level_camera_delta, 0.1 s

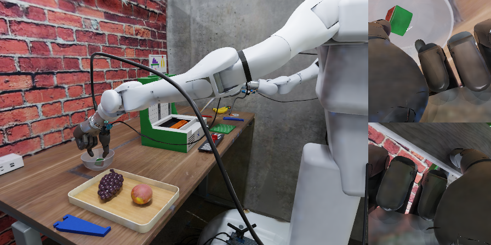R 190 202 1240, -76 64 14, 60 76 -25, 3, tips -13 -150 240, -13 -161 242, -3 -137 150, 18 -140 143, 34 -152 127. L -339 365 785, 0 100 1, -98 0 20, 39, tips -48 141 239, -47 189 238, -19 146 142, 0 150 131, 19 159 122. Camera 418, 0 28 96, 100 0 0

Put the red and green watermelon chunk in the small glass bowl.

R500500500500500500497t500500500i500501500r500500500 L500501498500500500505i500501500
